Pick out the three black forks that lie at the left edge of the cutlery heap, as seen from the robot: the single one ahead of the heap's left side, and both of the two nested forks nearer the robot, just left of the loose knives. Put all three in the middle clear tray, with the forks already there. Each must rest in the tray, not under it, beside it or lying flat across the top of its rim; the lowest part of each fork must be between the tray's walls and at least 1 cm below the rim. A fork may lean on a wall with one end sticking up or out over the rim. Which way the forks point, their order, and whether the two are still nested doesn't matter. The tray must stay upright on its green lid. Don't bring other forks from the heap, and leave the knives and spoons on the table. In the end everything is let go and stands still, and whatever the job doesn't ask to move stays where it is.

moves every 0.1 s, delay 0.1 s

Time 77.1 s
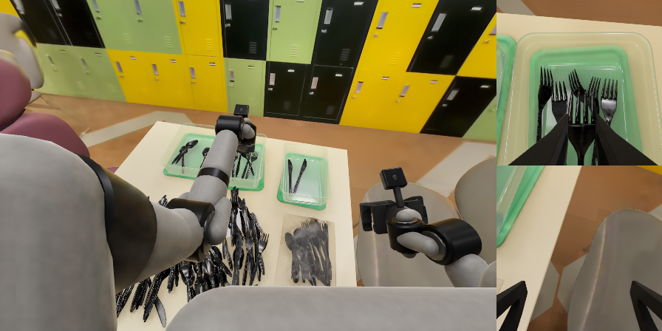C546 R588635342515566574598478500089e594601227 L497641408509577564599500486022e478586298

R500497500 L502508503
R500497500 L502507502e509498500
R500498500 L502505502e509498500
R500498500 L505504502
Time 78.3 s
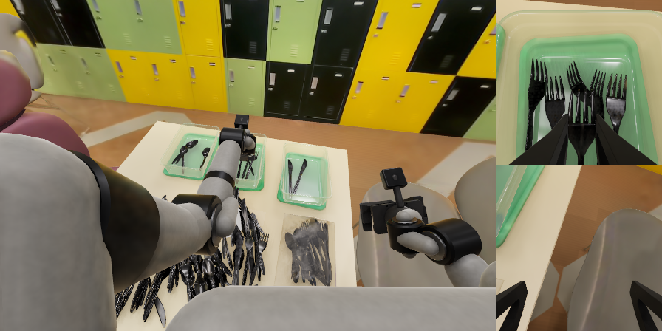C546 R588635342515566574598478500089e594601227 L497650409509576564599500486022e481584299

R500498500 L501496502
L502496502
R500498500 L501496502
R500497500 L501497500
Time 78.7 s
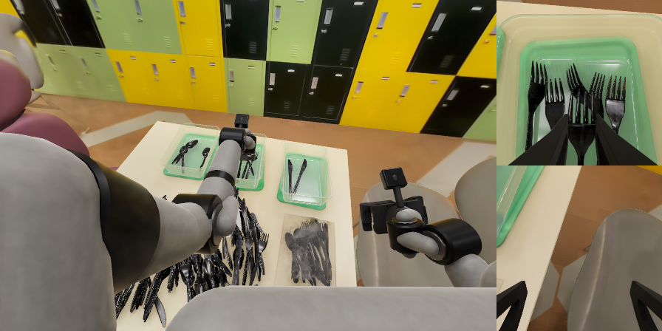C546 R588635342515566574598478500089e594601227 L497649409509576565599500486022e482584300

R499498500
R500498500
R500498500 L499497501
R500498500 L499497501
R500498500
R499498500
R499498500
R500497500
R500497500
R500498500
L500498500500500500521
R500498500 L500498500500500500521
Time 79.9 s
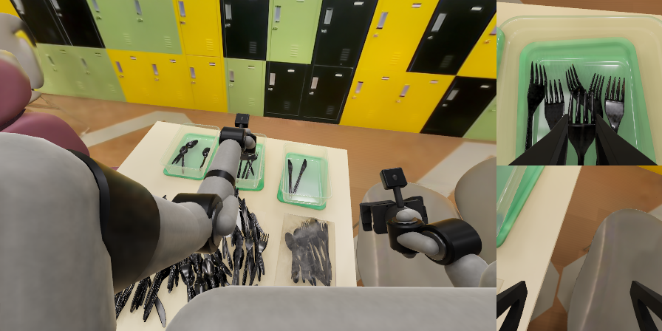C546 R588635342515566574598478500089e594601227 L497649409510576565599500486024e482584300

R500498500 L500498500500500500515
R500498500
R500498500 L500498500
R500497500
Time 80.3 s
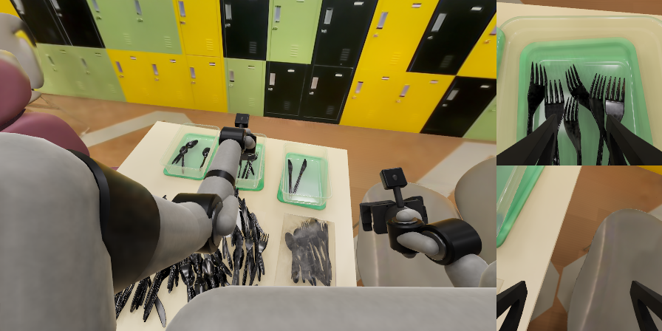C546 R588635342515566574598478500089e594601227 L497649409509576565599500486041e482584300

R500497500
R500498500 L500479494
L499460489
R500498500 L497453483500500500519
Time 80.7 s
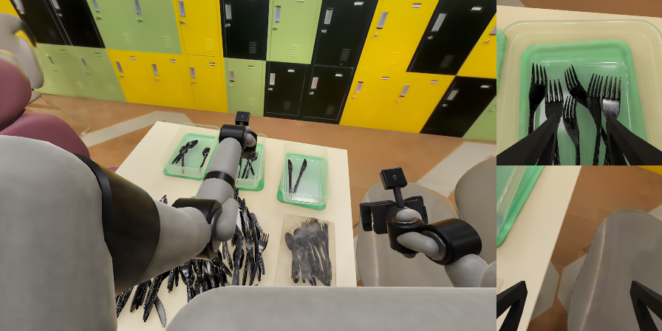C546 R588635342515566574598478500089e594601227 L498644408510576565599500485041e481587298

R500498500 L493461476497499501519
R500498500 L495467469494499501540
R500498500 L496466467494500501532
R500498500 L499478480497501501519e504505492
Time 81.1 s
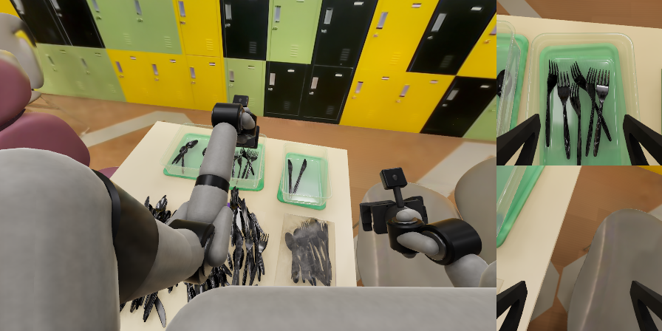C546 R588635342515566574598478500089e594601227 L496627399509578562599500486078e479593292

R500497500 L499494492e505501496
R500497500 L502504495
R500498500 L503499497
R500498500 L503498498
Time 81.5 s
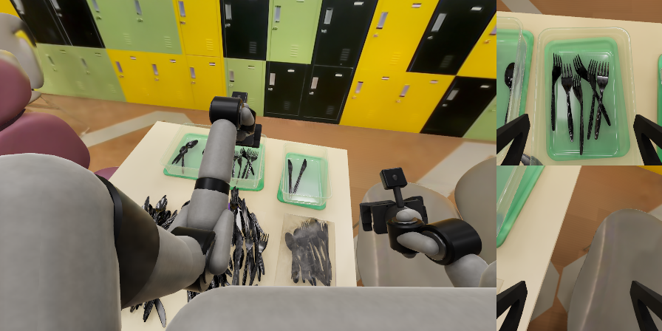C546 R588635342515566574598478500089e594601227 L495624396508579561599501486089e479595290

R500498500 L502498498
R500498500 L502498498
R500498500 L501498499
R500498500 L501497500
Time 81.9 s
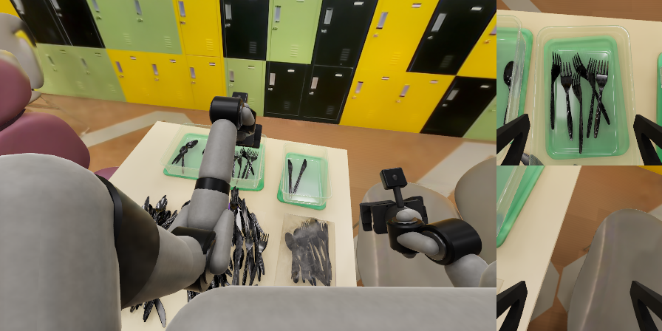C546 R588635342515566574598478500089e594601227 L495624396508579560599501486089e479594290

R500498500 L501497500
R500497500 L501497500
R500497500 L500497500
R500498500 L500497500
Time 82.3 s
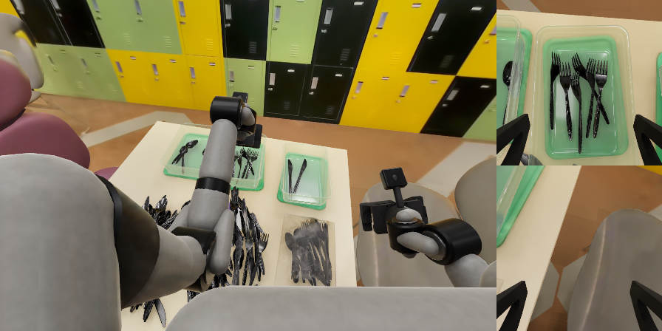C546 R588635342515566574598478500089e594601227 L495624396508579560599501485089e479594290

L500497500
R500498500 L500498500
R500498500 L500498500
R500498500 L500498500
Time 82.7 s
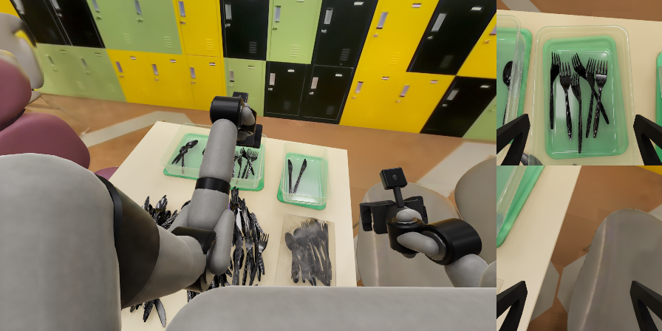C546 R588635342515566574598478500089e594601227 L495624396508579560599501485089e479594290

R500498500 L500498500
R500498500 L500498500
R500497500 L500498500
R500497500 L500498500
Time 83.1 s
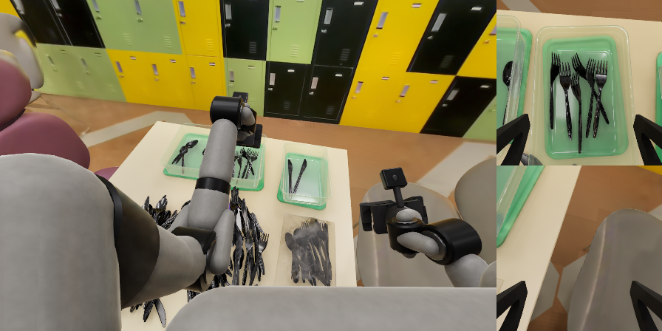C546 R588635342515566574598478500089e594601227 L495624396508579560599501485089e479594290

R500498500 L500498500
R500498500 L500497500
R500498500 L500498500
R500498500 L499498500
R500498500 L500498500
done
